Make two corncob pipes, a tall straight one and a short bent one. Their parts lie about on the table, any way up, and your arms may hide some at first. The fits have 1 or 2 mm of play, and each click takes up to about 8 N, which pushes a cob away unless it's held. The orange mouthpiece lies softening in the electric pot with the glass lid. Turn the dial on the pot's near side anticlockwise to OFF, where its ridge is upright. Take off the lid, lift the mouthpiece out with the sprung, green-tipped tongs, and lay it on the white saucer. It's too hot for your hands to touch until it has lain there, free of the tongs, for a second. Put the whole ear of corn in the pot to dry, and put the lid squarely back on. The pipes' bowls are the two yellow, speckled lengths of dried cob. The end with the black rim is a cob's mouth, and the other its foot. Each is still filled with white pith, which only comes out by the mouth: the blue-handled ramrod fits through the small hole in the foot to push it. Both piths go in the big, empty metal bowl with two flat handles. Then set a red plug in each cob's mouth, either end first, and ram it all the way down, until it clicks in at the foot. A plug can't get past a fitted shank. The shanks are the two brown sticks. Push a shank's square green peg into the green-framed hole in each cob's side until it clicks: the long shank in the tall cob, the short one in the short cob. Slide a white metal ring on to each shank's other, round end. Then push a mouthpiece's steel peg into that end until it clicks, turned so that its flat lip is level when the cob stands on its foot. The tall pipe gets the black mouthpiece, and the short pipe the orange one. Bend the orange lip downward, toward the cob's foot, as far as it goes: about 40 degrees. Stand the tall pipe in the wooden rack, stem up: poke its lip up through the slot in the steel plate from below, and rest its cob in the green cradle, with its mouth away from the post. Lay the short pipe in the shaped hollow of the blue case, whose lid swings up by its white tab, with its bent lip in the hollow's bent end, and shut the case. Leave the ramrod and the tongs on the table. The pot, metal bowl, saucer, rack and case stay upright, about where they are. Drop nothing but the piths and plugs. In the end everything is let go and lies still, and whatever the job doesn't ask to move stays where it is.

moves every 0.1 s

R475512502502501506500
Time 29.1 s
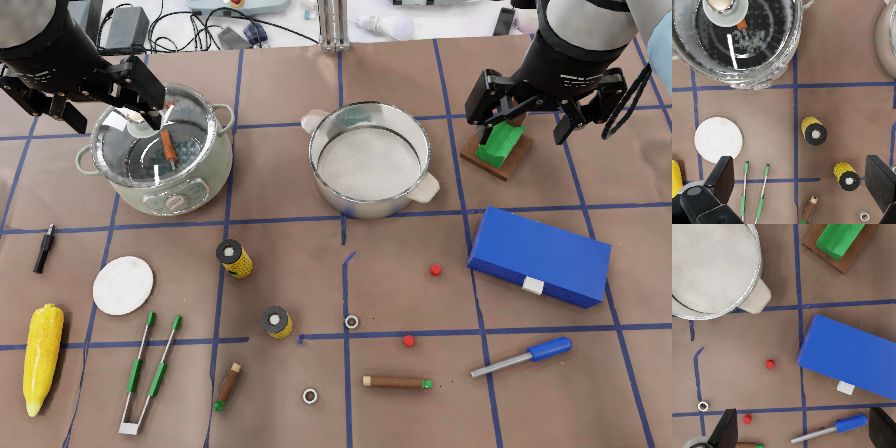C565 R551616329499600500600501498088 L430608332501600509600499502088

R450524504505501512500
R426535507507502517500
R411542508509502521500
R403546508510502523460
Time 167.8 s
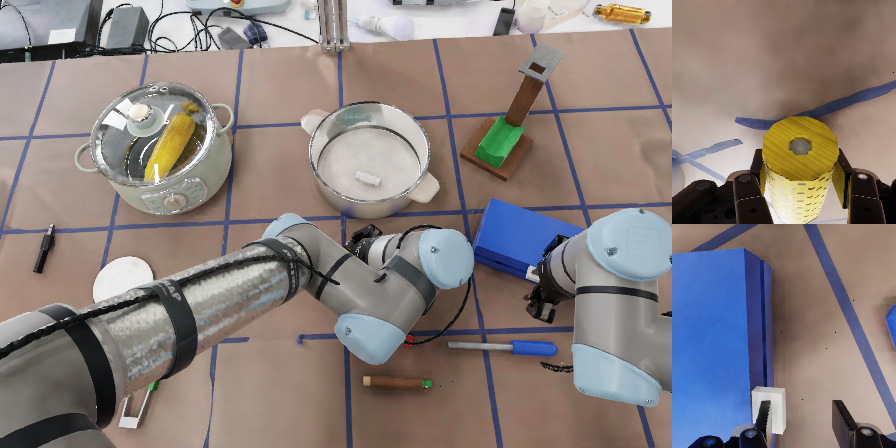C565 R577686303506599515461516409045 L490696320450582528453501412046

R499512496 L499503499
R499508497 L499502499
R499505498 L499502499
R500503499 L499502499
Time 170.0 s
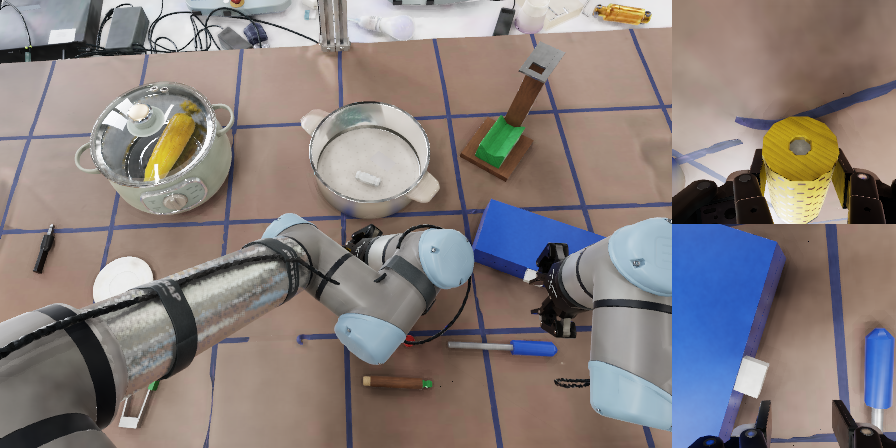C565 R575681296500599513500513401045 L490696320450582528453501412046

R498501486496431502500 L499502499
R498502486497429503500 L499502499
R498503486500429504500 L499502499
R498503486501428506500 L499502499
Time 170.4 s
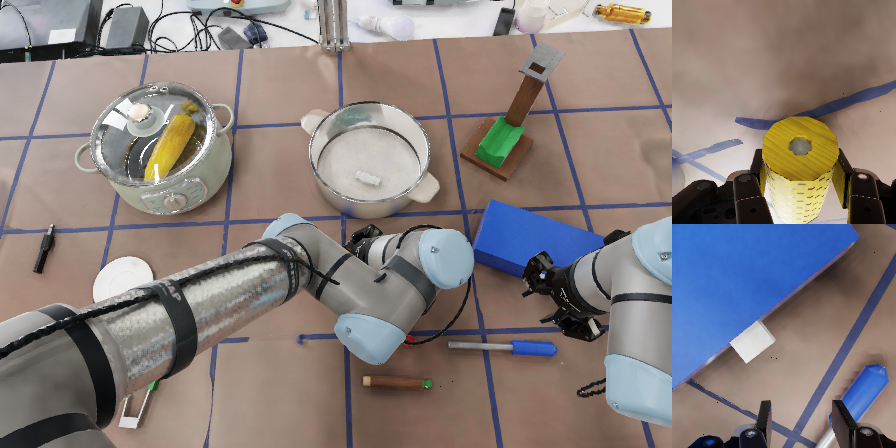C565 R574681293492599507555510417045 L490696320450582528453501412046

R498504486504428507500 L499503499
R498504486506428508500 L499502499
R498504486508429509500 L499502499
R498504486510429509500 L499502499
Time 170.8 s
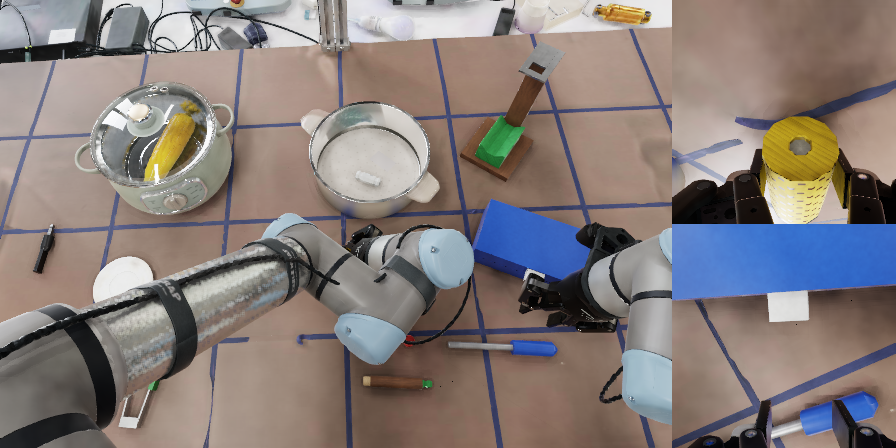C565 R574682290482598503591518463045 L490696320450582528453501412046

R497504486513430510500 L499502499
R497504486515430511500 L499502499
R497504486518431511500 L499502499
R497504486520432511500 L499502499
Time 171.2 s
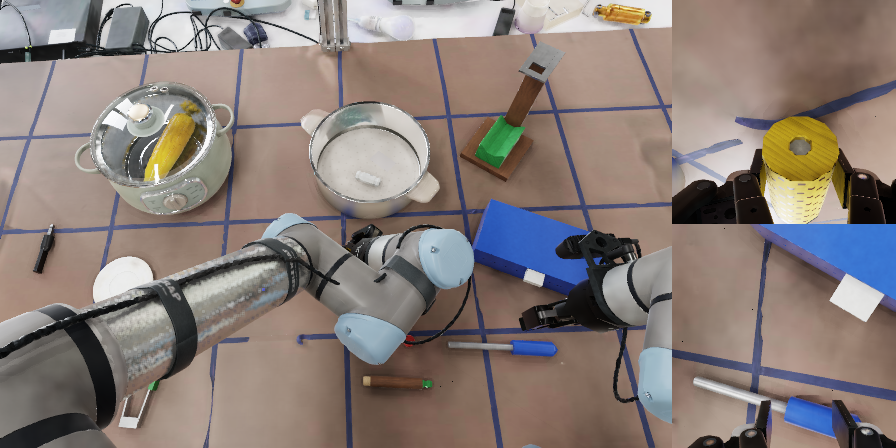C565 R573683287474596501595526515045 L490696320450582528453501412046

R498504486523432511500 L499502499
R498504486526433511500 L499502499
R498504487528433511500 L499502499
R497504486531434512500 L499502499
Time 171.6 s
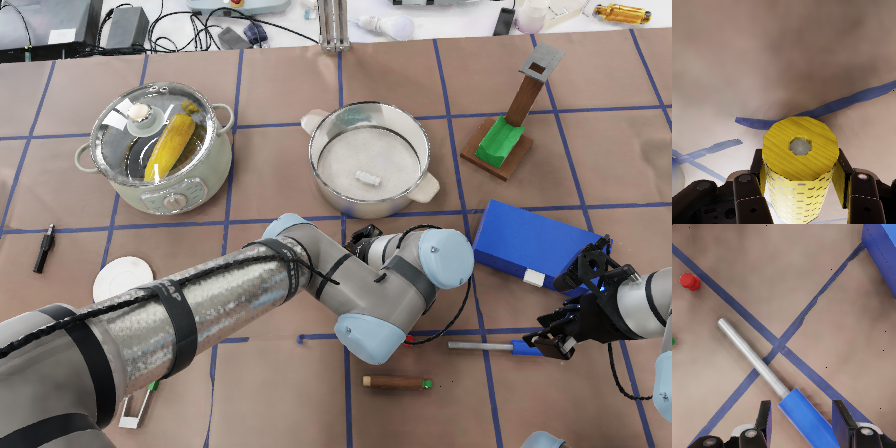C565 R573684283463593501565525572045 L490696320450582528453501412046

R497503487531438511500 L499502499
R497503488530442511500 L499502499
R498502490525452509500 L499502499
R498502492520462507500 L499502499
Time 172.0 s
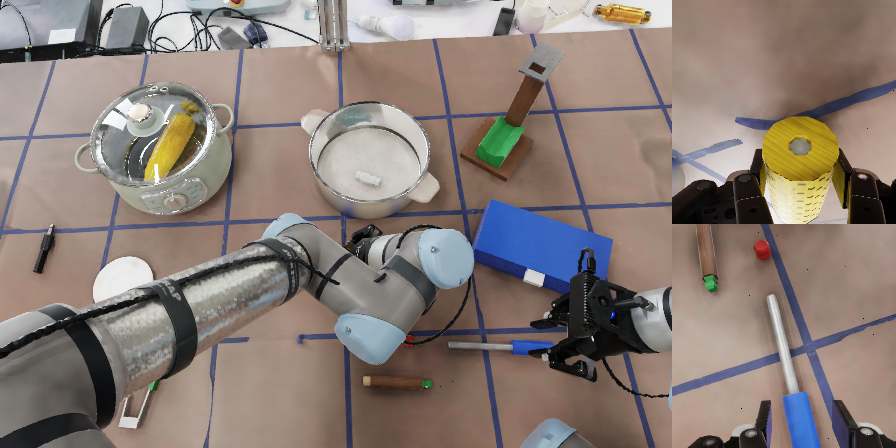C565 R572685280455589503526510596045 L490696320450582528453501412046

R499501495513476505500 L499502499
R499500497508486503500 L499502499
R500500498504493502500 L499502499
R500500499502497501500 L499502499
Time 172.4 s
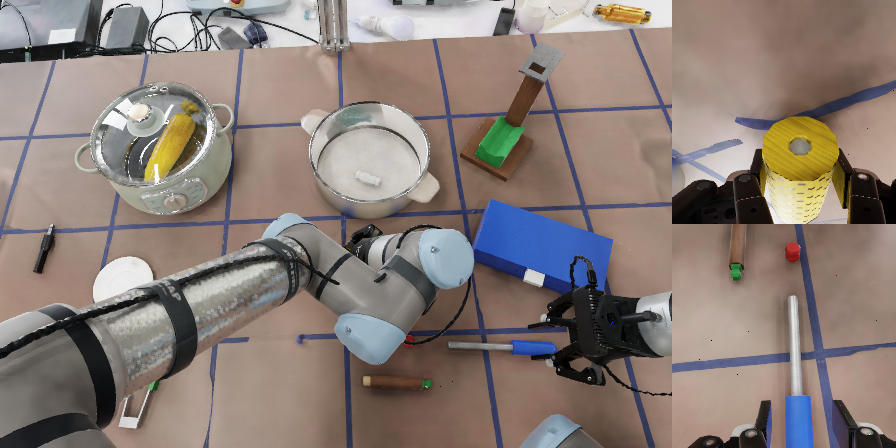C565 R572685279451587503507501600045 L490696320450582528453501412046

L499502499
L499502499
L499502499
L499502499
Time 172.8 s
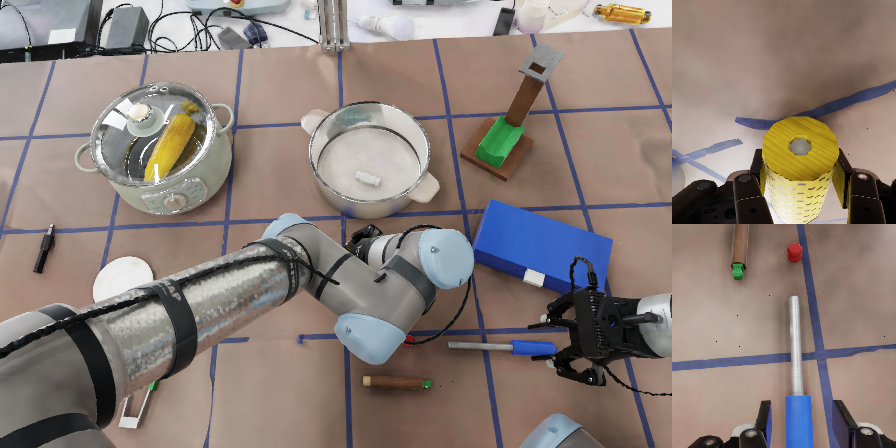C565 R572685279450587503505500600045 L490696320450582528453501412046

L499502499
L499502499
L499502499
L499502499
L499502499
R500514500 L499502499
R500528501 L499502499
R501536501 L499502499
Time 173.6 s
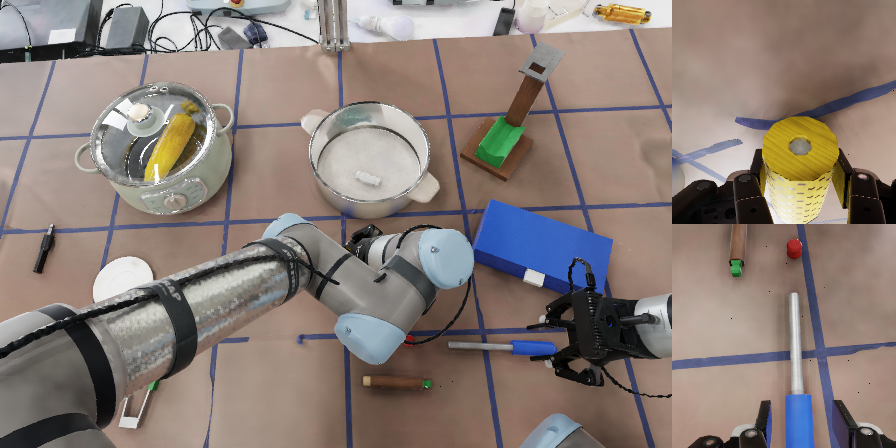C565 R572687279450587503506500600045 L490696320450582528453501412046

R500541500 L499502499
R500534500 L499502499
R499528500 L499502499
R499518500500500500460 L499502499
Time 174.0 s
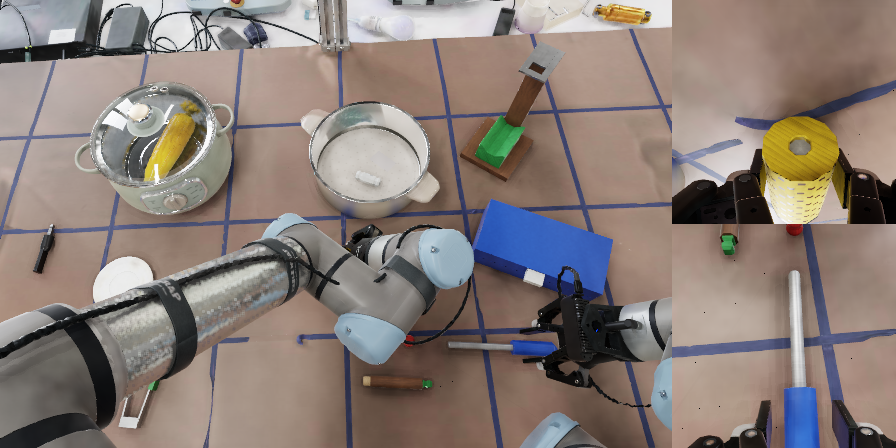C565 R572696279450587503506500600045 L490696320450582528453501412046

R499511500500500500460 L499502499
R500506500500500500460 L499502499
R500503500 L499502499
R500502500500499500465 L499502499
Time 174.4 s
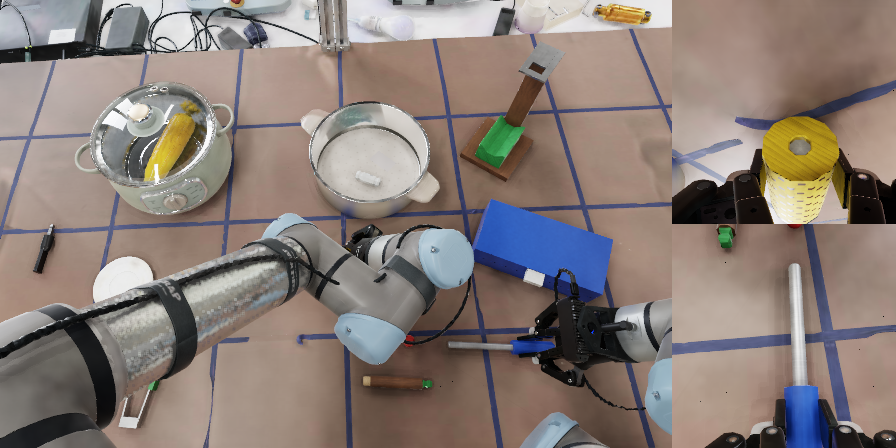C565 R572698279450587503506500600024 L490696320450582528453501412046

R500501500500499500476 L499502499
R501498497500499500476 L499502499
R501498498500499500476 L499502499
R501498498 L499502499
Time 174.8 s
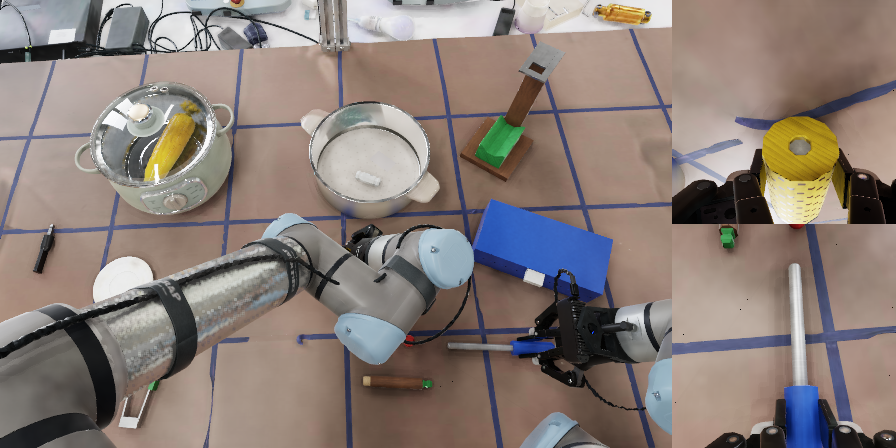C565 R572698279450587503505500600024 L490696320450582528453501412046

R501498499 L499502499
L499502499
L499502499
L499502499
